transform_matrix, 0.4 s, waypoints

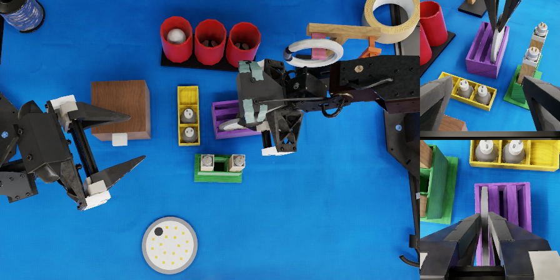R 6 -63 112, -5 57 -82, 100 10 1, 5. L -46 116 213, 34 -85 -40, -93 -37 0, 59. Camera -145 21 757, 17 -4 -98, -1 -100 4
right matrix: -0.088 0.995 -0.046 0.006 0.818 0.099 0.567 -0.063 0.569 0.013 -0.822 0.112; gripper: 0.005
left matrix: 0.145 -0.929 0.340 -0.046 -0.368 -0.369 -0.853 0.116 0.918 -0.001 -0.396 0.213; gripper: 0.059

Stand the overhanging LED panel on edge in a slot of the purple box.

right matrix: -0.089 0.995 -0.045 0.006 0.817 0.099 0.568 -0.063 0.569 0.014 -0.822 0.112; gripper: 0.018
left matrix: 0.145 -0.929 0.340 -0.046 -0.368 -0.370 -0.853 0.116 0.918 -0.002 -0.396 0.212; gripper: 0.060
